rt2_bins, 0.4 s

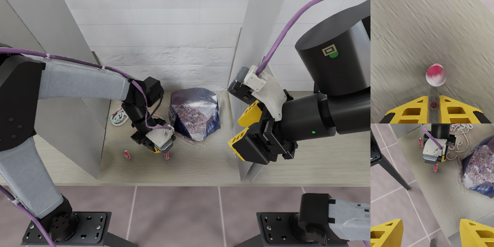R 110 -105 284, 32 60 -74, 88 -47 0, 48. L 228 79 32, -24 -35 -90, -76 65 -5, 6. Camera -81 -9 549, 62 1 -78, 0 -100 -1

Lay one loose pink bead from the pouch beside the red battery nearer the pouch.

0 128 128 128 128 128 128 120 125 130 120 132 134 128 251
